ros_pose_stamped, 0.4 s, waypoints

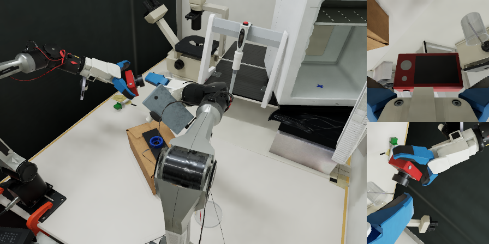R 384 13 283, 29 85 -44, -28 51 81, 72. L 443 158 218, 59 -53 -61, 74 65 15, 98. Camera -208 -416 820, 63 35 -69, 48 -88 -1
right_pose: {position: {x: 0.3842, y: 0.0133, z: 0.2825}, orientation: {x: -0.049, y: 0.846, z: 0.493, w: 0.199}}
right_gripper: {position: 0.0718}
left_pose: {position: {x: 0.4435, y: 0.1584, z: 0.2178}, orientation: {x: 0.398, y: 0.803, z: -0.121, w: 0.426}}
left_gripper: {position: 0.0982}

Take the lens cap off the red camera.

right_pose: {position: {x: 0.4031, y: 0.0290, z: 0.2968}, orientation: {x: 0.015, y: 0.811, z: 0.564, w: 0.156}}
right_gripper: {position: 0.0725}
left_pose: {position: {x: 0.4166, y: 0.1297, z: 0.2471}, orientation: {x: 0.457, y: 0.719, z: -0.110, w: 0.511}}
left_gripper: {position: 0.0769}
